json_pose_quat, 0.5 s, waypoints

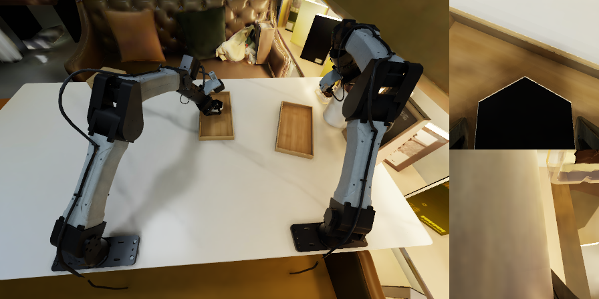R 507 -548 148, 11 -73 -68, 99 11 5, 25. L 525 -12 27, 24 -61 -75, -92 -39 2, 80. Camera -77 -2 559, 57 -6 -82, -7 -100 2
{"right": {"position": [0.507, -0.548, 0.148], "rotation": [0.313, 0.619, 0.675, -0.252], "gripper": 0.025}, "left": {"position": [0.525, -0.012, 0.027], "rotation": [0.201, 0.781, -0.516, 0.289], "gripper": 0.080}}

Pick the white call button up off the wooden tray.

{"right": {"position": [0.509, -0.545, 0.151], "rotation": [0.315, 0.621, 0.677, -0.239], "gripper": 0.060}, "left": {"rotation": [0.202, 0.780, -0.516, 0.289], "gripper": 0.047}}
